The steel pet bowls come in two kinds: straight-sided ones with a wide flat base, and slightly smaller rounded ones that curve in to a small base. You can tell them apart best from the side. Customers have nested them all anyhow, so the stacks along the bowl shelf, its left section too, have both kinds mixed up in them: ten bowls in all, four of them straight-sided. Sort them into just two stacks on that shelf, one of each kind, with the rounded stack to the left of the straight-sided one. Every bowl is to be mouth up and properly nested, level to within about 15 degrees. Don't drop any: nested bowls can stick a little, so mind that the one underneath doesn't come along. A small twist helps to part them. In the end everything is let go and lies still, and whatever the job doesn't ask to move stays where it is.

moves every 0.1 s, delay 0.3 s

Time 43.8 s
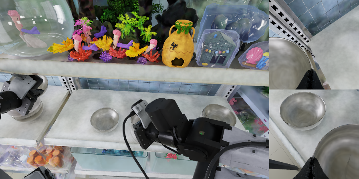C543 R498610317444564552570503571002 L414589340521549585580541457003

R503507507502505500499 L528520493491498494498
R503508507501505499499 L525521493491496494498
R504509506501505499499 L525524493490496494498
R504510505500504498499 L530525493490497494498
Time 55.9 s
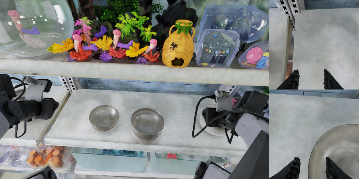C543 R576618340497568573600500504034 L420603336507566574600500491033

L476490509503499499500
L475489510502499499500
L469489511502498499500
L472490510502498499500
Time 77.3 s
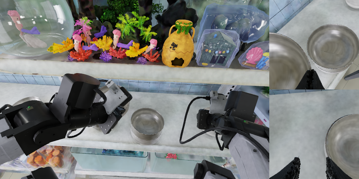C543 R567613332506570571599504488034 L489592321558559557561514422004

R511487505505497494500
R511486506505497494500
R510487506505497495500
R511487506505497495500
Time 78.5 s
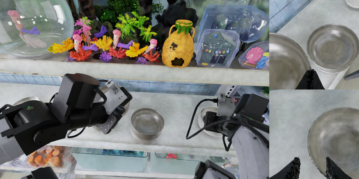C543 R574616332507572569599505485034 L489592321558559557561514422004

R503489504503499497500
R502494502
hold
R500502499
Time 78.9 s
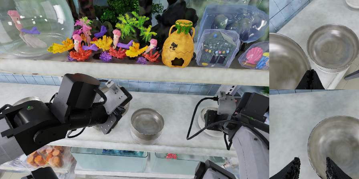C543 R574614333508569572599501488034 L489592321558559557561514422004

R500503499
R500504499
R499503499
R499502499
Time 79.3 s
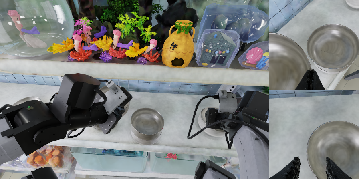C543 R575611333509568573599500488034 L489592321558559557561514422004

R499502499
R499502499
R499502499
R499502499
R498506508 L513500497497501500497
R496511516 L526500495494502500497
R497514520 L538499493493502499497
R500514519501503498500 L539499495493500499497
R503513513501505498500 L533498497494497498497
R505514510502505497500 L533496500495497498497
R506516508501504498500 L535496500495497498497
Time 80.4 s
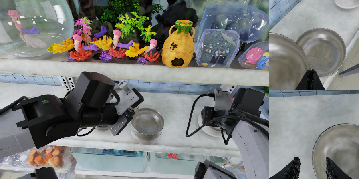C543 R573614338505569572600502492034 L499593318561563549556510417004

R505515504501504498500 L525497502497496498497
R504514504501503498500 L524499501497497497497
R503513504501503498500 L523501501497497497497
R503512502500503499500 L525506501496497497497
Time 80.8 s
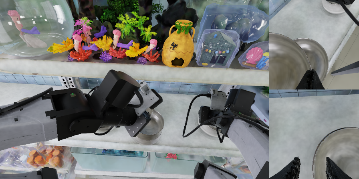C543 R573618341506569572600501491034 L512592316563565543553504416004

R502509500500503499500 L524510501496498496497
R502505499 L513515502497497498497
R502506498 L507516503498497500497
R501507497 L502516502498497501497
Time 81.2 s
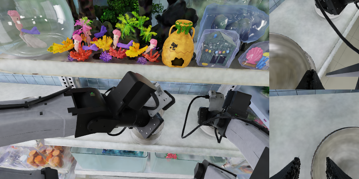C543 R573621342507568573600501490034 L520594314564566540553500415004

R501507497 L498519502498498503497
R501506497 L496521501498498503497
R501503499 L495523501497498504497
L494524500497498505497
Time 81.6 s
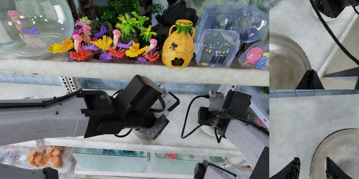C543 R573621342508568573599500489034 L524595315565565539553497416004

L493525500497498505497
L492525500497498505497
L492526500498498505497
L493524500498498504497
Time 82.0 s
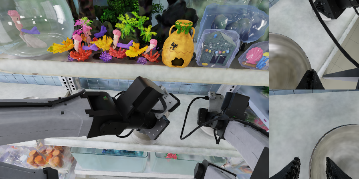C543 R574622342509568573599500488034 L524597315565565539554497416004

L492521500498498504497
L492518500498498504497
L493516500498498503497
L493516500498498504497
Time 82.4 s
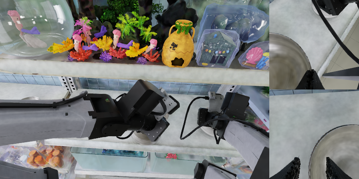C543 R574622342510568573599500487034 L524600315564566538554497416004

L492516500498498504497
L493515500498498504497
L494511501499499503497
L496507500
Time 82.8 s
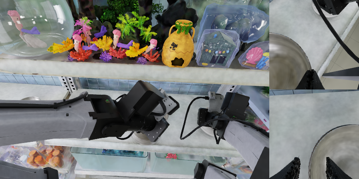C543 R574622342510568573599500487034 L524600315564566538554496416004

L498503500
L499502499
hold
L499501499
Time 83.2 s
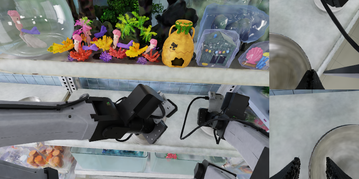C543 R574622342510568573599500487034 L523603315562568538555497416004

L499501499
L499501499
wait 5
R500500500500500500466 L499500499500500500531
R500500500500500500466 L499498499500500500531
R500499500500500500487 L499498499500500500522
L499498499
L497489498
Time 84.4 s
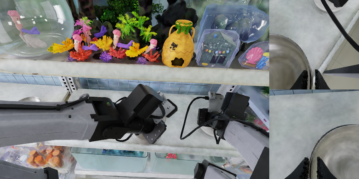C543 R574622342510568573599499487009 L523603315562568538555497416023

L494479497
R497499497499496501497 L488471498501497500500
R495497496498492501497 L484461499502494498500
R494495494498490501497 L473462504504489496500
R493493494498489502497 L461470507505484496500
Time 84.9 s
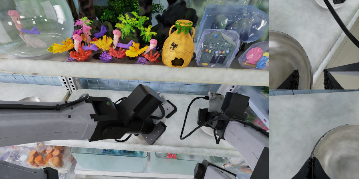C543 R574622342510568573599499487004 L522604314561570537555497416034

R493493495499491502497 L466482507504486498500
R494491495499492502497 L461496507502485500500
R495489496500493502497 L456506510501484502500
R496487495500494503497 L447508512501482502500
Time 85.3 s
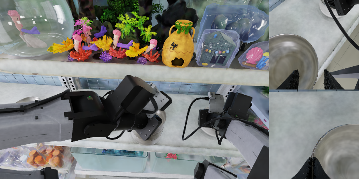C543 R573622341505569572600499494004 L516593314562565545560498420034

R497487497500495502497 L459502510501486501500
R498480501502496501497 L460501510501487500500
R500472504504497499497 L458505511501487501500
R503464506506498498497 L450510512500485501500
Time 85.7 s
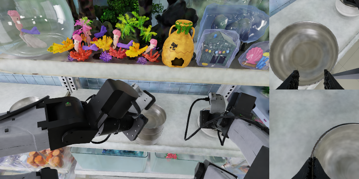C543 R573622339502571571600500497004 L506594316556564552568500427034

R504466507506498498497 L462506508500488501500
R503473507506498498497 L463505507500489501500
R502481505505498499497 L461507508499489502500
R501485504504498499497 L452509510499487502500
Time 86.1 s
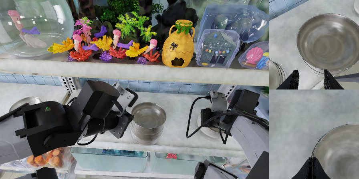C543 R572619339500572570600502498004 L494595319549563560577500436034

R502484505505498498497 L465507505499492502500
R502483505505498498497 L467508503498494502500
R502484506505498498497 L466509504497494501500
R502487505504498498497 L458511506497491501500
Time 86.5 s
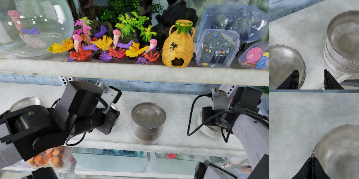C543 R572616339500571570600501498004 L482597323540563567585501448034

R501494503 L471508502497495501500
L474508501497496501500
L471508502497496500500
L461510505497492500500
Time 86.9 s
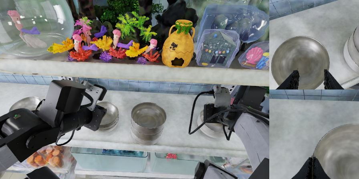C543 R573613340500569573600500499004 L469599327531563571591501459034

L473507502498496500500
L477505502499498500500
L474505504499497500500
L464506508499493499500
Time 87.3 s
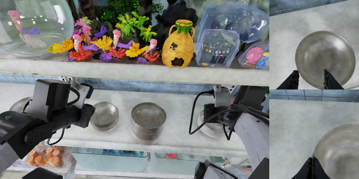C543 R573612340500568573600500500004 L456601330521565573596501472034

L475504506500496499500
L478502508501498499500
L475502510502497499500
L465501514502494499500
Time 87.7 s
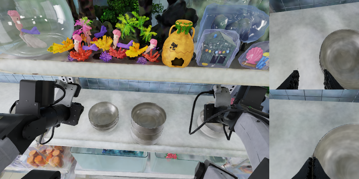C543 R573612340500568573600500500004 L444603332513566574598501482034

L475499512503496500500
L476498513504498500500
L472496514504497500500
L461496516505494500500
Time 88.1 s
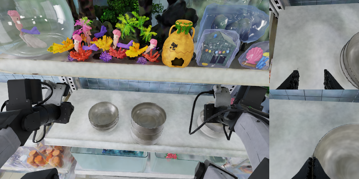C543 R573612340500568573600500500004 L433606334506568573600501491034

L472493514505496500500
L473490516506497501500
L469486518507496502500
L459487519506494501500
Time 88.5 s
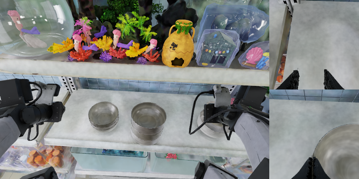C543 R573612340500568573600500500004 L423610336500571571600499500034

L468485518507496502500
L467484519507496502500
L468485518507496502500
L463486518506495501500
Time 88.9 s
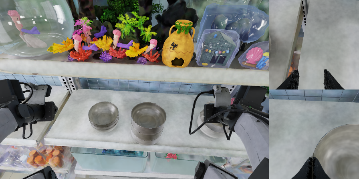C543 R573612340500568573600500500004 L413613338495572569600499509034

L467486517506495502500
L479484515506498502500
L482485513506499502500
L481487512505499502500
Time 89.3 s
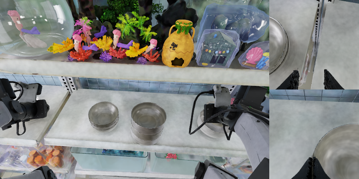C543 R573612340500568573600500500004 L404614340490572569599498515034

L480488511504498501500
L483488511504499501500
L485487511505499501500
L485487510505499501500
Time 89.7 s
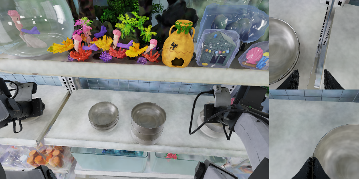C543 R573612340500568573600500500004 L398614342487571569598499520034

L486488510504499501500
L486488510504499501500
L487487510505499501500
L489487509505500501500
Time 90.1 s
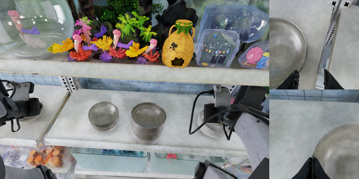C543 R573612340500568573600500500004 L394615342486572568597498522034

L492487508505500501500
L494486508504501501500
L494487508504501501500
L494487508504501501500
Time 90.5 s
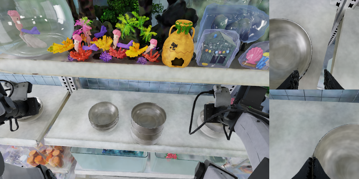C543 R573612341500568573600500500004 L392615343485572568597498524034

L496490506503501501500
L499495504
L500498502
hold
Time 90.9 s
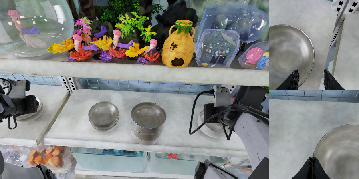C543 R573612341500568573600500500004 L391613344484570570597499524034

hold
hold
R496496499503497497497 L498504509
R493491498507495493497 L496509518
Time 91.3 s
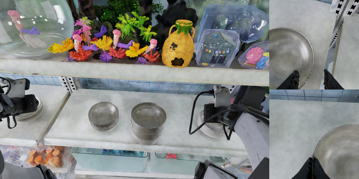C543 R573612341500568573600500500004 L391612345485569570597498523034

R486487496510492489497 L496514523
R479487494512489486497 L497514523
R472489494510488485497 L497513518
R468491494509488484497 L496513513502497502500
R465489495508488483497 L496513509501496502500
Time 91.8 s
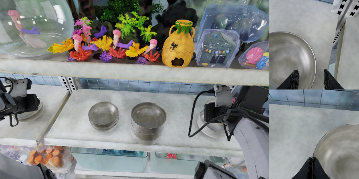C543 R572608340502562578600493503004 L390616349486570570598498521034

R465489494508489482497 L498514506501496502500
R466489495507491483497 L501513502499497500500
R467492495505492484497 L502512498498497500500
R477497495503496486497 L504512496497497499500
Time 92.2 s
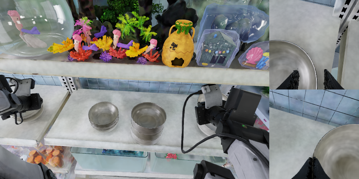C543 R560601340498550586596477516004 L388619354485568572598499521034

R479497496503498488497 L504512495497497499500
R478493497504498488497 L505512494497497498500
R471489497506495489497 L505513494496497498500
R470485498507495491497 L505512494497498498500
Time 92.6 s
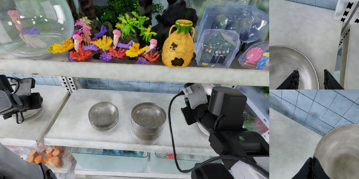C543 R547595339491543590588462527004 L387619355484566573598500521034

R470482501508497493497 L503508496497499499500
R469478503508497494497 L501505497
R479477504508500497497
R479477504508500500497
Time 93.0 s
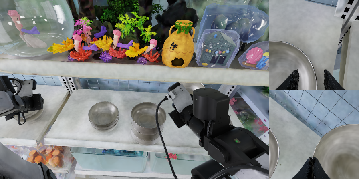C543 R534595337483542589579452538004 L388621354484568571597499523034

R473479503507499502497
R463481501506496502497
R471483501505498502497
R472483501504499504497
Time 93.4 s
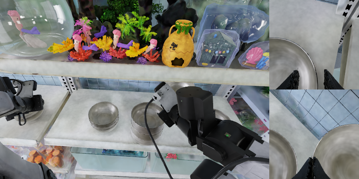C543 R524592336478540589572446542004 L388622354483569571597500524034

R470483501503500505497
R460483500503497505497
R470486501503499505497
R471489500501500505497
